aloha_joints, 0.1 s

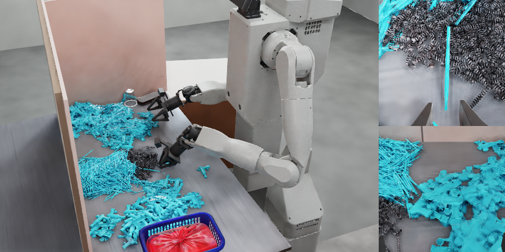R joints 31 -3 -3 126 -3 -26 0, 450 -248 139, 93 -1 -35, -1 -100 2, 89. L joints 8 29 -48 -110 59 41 -49, 485 24 43, 63 -17 -76, -26 -96 0, 20. Camera 868 1508 1298, -27 -78 -56, -94 33 0
[0.135, 0.505, -0.832, -1.923, 1.036, 0.711, -0.851, 0.23, 0.533, -0.051, -0.056, 2.197, -0.055, -0.458, -0.002, 0.99]

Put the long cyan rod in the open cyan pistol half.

[0.141, 0.512, -0.844, -1.902, 1.003, 0.665, -0.811, 0.24, 0.531, -0.052, -0.058, 2.200, -0.056, -0.464, -0.001, 0.99]
